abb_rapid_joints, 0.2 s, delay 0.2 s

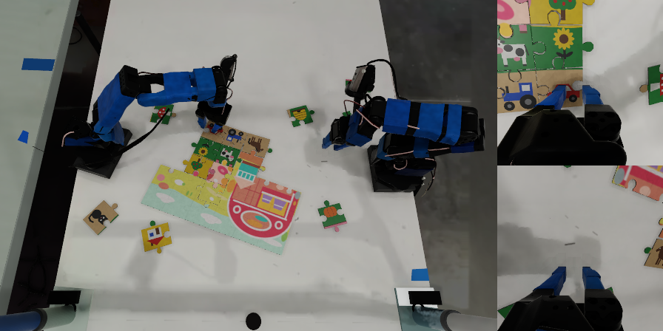R joints 17 -50 62 66 17, 28 -175 58, 5 20 -98, -3 98 20, 18. L joints -31 45 -32 90 149, 73 99 24, -7 21 -97, 27 94 19, 17. Camera -262 -18 636, 37 2 -93, 8 -100 1
T_ROB_R: MoveAbsJ [16.8,-49.9,62.3,65.6,16.7], vmax, fine, tool0;
T_ROB_R: g_MoveTo 17.7;
T_ROB_L: MoveAbsJ [-31.2,44.6,-31.8,90.4,149.1], vmax, fine, tool0;
T_ROB_L: g_MoveTo 17.4;

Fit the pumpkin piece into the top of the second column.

T_ROB_R: g_MoveTo 17.4;
T_ROB_L: MoveAbsJ [-31.6,45.6,-37.7,93.2,148.7], vmax, fine, tool0;
T_ROB_L: g_MoveTo 17.3;
